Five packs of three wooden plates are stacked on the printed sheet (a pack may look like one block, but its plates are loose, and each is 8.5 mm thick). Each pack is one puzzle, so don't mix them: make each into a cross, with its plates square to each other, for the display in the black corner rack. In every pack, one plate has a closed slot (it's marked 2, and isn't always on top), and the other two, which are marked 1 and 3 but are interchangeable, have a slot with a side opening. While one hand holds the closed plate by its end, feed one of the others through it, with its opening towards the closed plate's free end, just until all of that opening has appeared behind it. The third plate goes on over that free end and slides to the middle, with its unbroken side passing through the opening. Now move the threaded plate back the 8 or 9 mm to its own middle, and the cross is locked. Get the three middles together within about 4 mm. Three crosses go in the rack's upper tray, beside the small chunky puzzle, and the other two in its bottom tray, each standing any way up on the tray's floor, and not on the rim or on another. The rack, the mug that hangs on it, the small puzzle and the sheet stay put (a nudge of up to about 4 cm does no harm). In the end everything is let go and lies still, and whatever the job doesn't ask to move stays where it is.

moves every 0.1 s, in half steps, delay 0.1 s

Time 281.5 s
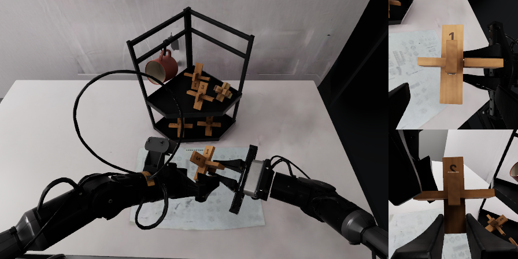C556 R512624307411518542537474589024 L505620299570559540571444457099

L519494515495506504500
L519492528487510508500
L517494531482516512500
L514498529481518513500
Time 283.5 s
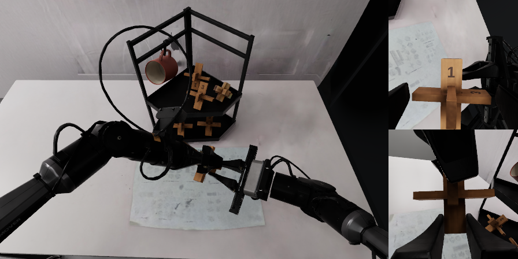C556 R512624307411518542537474589024 L505615308569570519570443457100

L480488491494504505486
L489496495497502505486
L493496495499500502493
L495496497
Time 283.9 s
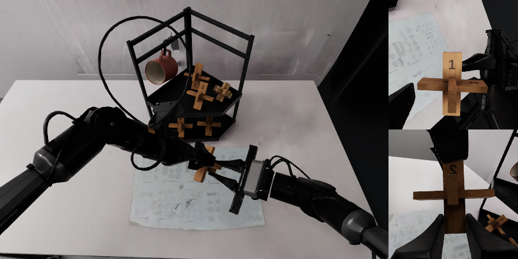C556 R512624307411518542537474589024 L503613307567573514570444457087

L495498497
L496498495
L496498495
L498498496
L498498496
hold
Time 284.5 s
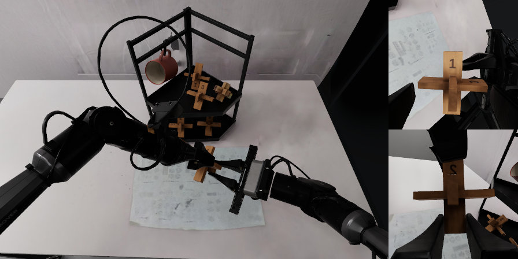C556 R512624307411518542537474589024 L503613307567573514571444457087

hold
hold
hold
hold
L499504502496504495460
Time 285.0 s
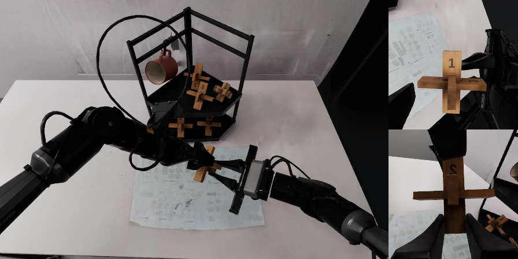C556 R512624307411518542537474589024 L502612307567573514570444457087

L499508504494508491460
L501508503494508491460
L504508501495506494460
L506508499497502498461
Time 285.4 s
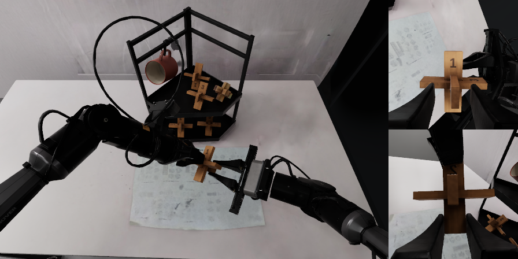C556 R512624307411518542537474589024 L501612307570571511567441456022

L506508499497500498479
L504508501498500499493
L503508502498500499493
L503506502498500499493
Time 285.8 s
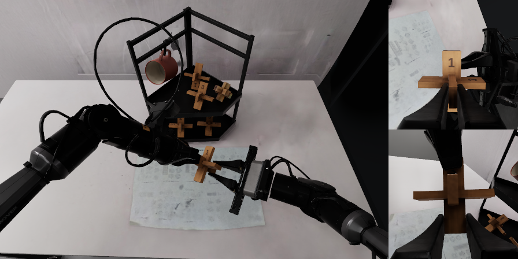C556 R512624307411518542537475590024 L502612307570570511567440456009

L503506502
R500496500 L503504502
R498496499 L503504502
R498496499
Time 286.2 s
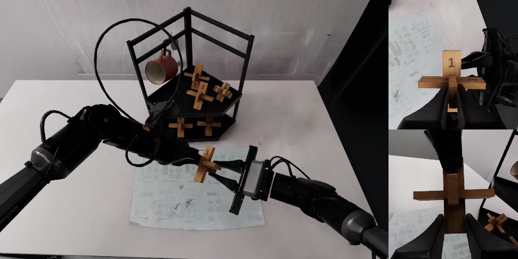C556 R513624307411519542537474589024 L502613307571570510566440456009

R498496499
R498494499
R498494499
R498494499
R498494499
R498494499
R500496500
R500496500
R498496499
R498496499
R498496499
R498496499
R498496499
R498496499
R500496500500498500522
R500496500500498500522
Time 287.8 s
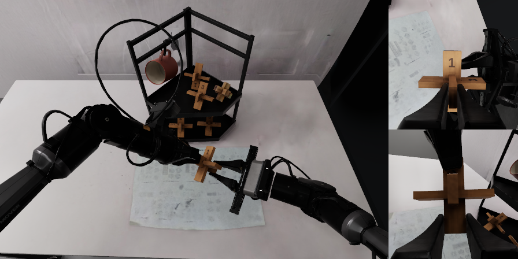C556 R512624307411518542537475589031 L502613308571570510567439456008

R500502500498500499514
R505522506496504492500 L499490497
R507526507496506492500 L499490497
R507524507496504492500 L499490497
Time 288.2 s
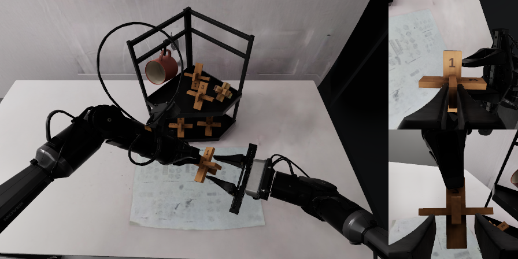C556 R512621306410515540536474590045 L502615308570571510567439458008

R507520505497504493500 L499490497
R504516501 L501490496
R503512499 L501492496
R509508497 L499492497
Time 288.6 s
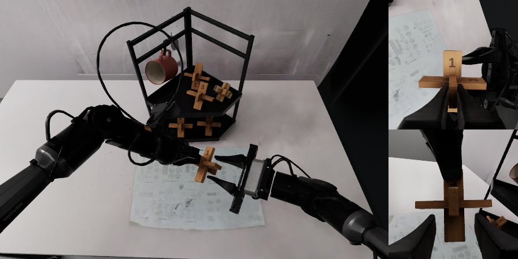C556 R512623307411518542537474589045 L502614308570571510567439458008

R516506494 L499494497
R551506487506508499500 L473482508511494512493
R583502479512518496500 L446470518522486525493
R602494483523544492500 L436468546541470536493
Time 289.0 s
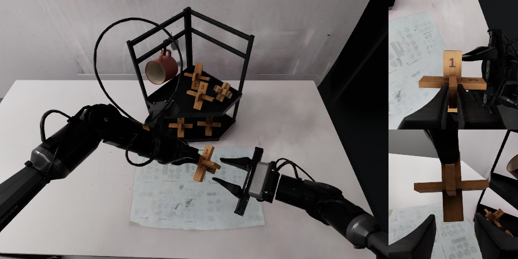C556 R520625306414519547541473587045 L499611309567573516570445455008

R606490488530566489500 L439474567555460540493
R624490504522582489500 L449474584566458534493
R646492518512592494500 L452468593574458527493
R651496515494588501500 L458460592573466517493
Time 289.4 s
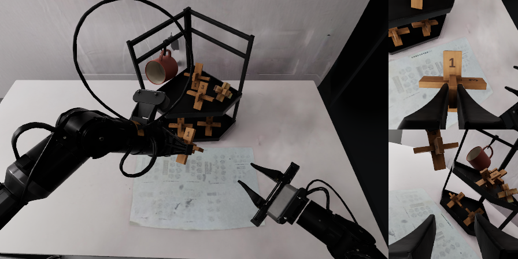C556 R536624304436516575564458564045 L491607317547575546586473457008

R647506505481582506500 L462458586574474513493
R637518493461576514500 L454470597564478510493
R628526484447572519500 L447482607554480506493
R612520478438570523500 L439502606532478503493
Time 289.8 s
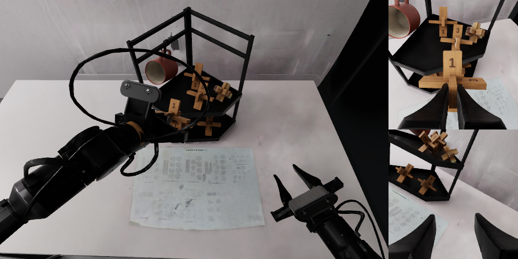C556 R562626304481529594590466529045 L482601334529551581594498467008

R600520472433566526500 L435524601516476501493
R576512468429558531500 L457528565504484501493
R554508464426550536500 L480522532500494500493
R522502476452528527500 L496516512
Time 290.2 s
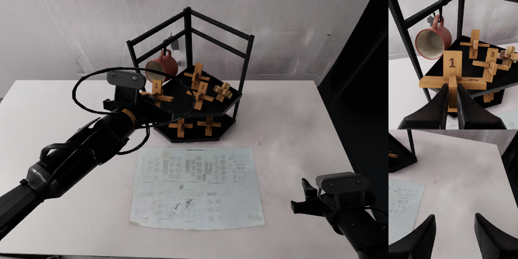C556 R578629299507564577599488501045 L472603346519546587598500479008

R504498488477512516500 L505512506
R497496498494502505500 L507514505
R498492503 L505514503
R498488506 L502512504
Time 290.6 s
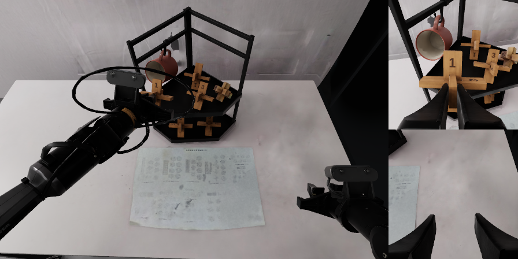C556 R579630296507573568600493497045 L473603346520546587597500477008

R498488506 L501508503
R499490504 L502504501
R501496503
R499498502
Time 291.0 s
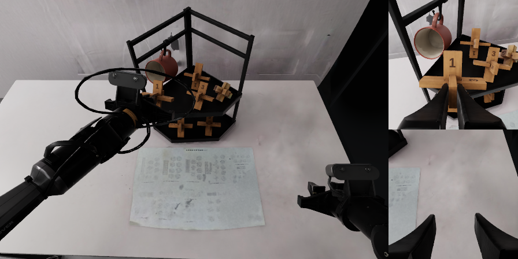C556 R579629297507572569600494497045 L473604347520546586597500477008

hold
hold
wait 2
L506512526499498502493
L514526554499496502493
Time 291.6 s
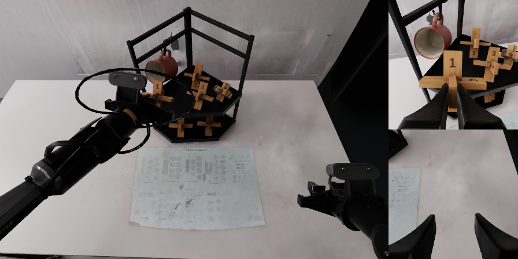C556 R579629297507572569600494496045 L474605347520547586597500477008

L519528564499494502493
L518526569
L514524564500496500493
L512522560
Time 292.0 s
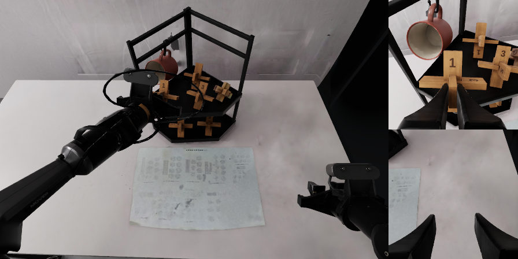C556 R579629297507572569600494496045 L477613358517549585598502479008

L509512543501496498493
L506512531
L503510524
L502510521
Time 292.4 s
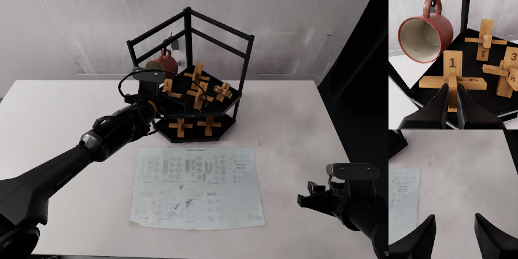C556 R579629297507572569600494496045 L478618363516550585598502481008

L502508518
L501506516
L499502512
L499502509
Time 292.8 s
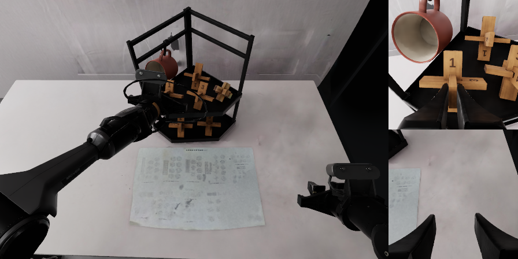C556 R579629297507572569600494496045 L479621365516549585598502480008

L498506506
L497508505
L496508502
L496506502
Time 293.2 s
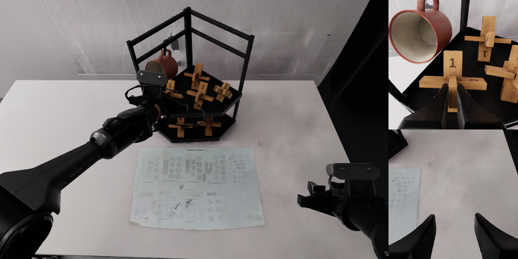C556 R579629297507572569600494496045 L479622366516548586598502480008

L496500502
L494498501
L494498501
L494498501
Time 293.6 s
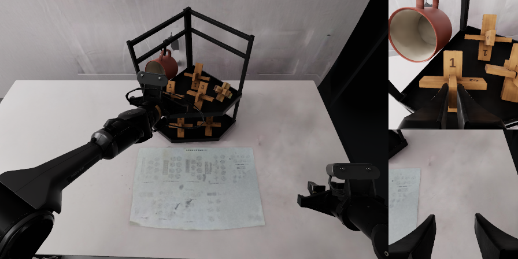C556 R579629297507572569600494496045 L479622366516548586598501481008

L494498501
L497498501
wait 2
L497498501499498502527
L497498501499498502527
L497498501500498500519
hold
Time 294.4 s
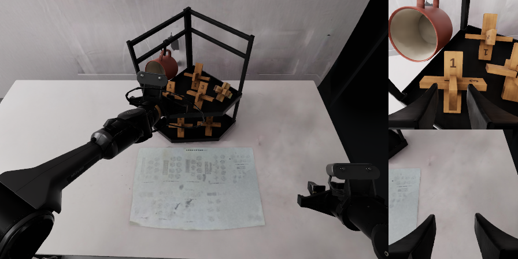C556 R579629297507572569600494496045 L479623366516549586598501481034

L502496501
hold
hold
hold
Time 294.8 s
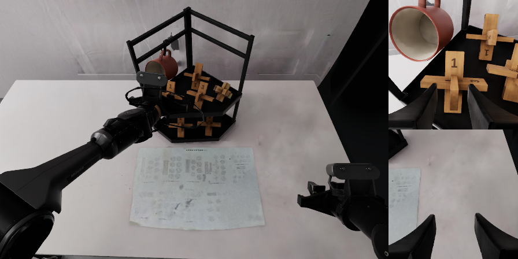C556 R579629297507572569600494496045 L479623366516549586598501481034

hold
L500492490
L496486481
L487462445500500500507
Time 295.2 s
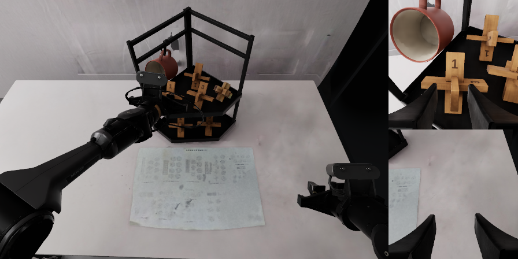C556 R579629297507572569600494496045 L478621366515548586598501482034

L480442410499500502507
L469430376
L462426359
L472456400
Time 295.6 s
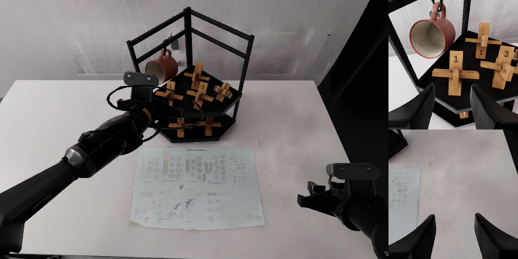C556 R579629297507572569600494496045 L474609349514547587599502483040

L485486448
L497508483
L500514493
L500510493
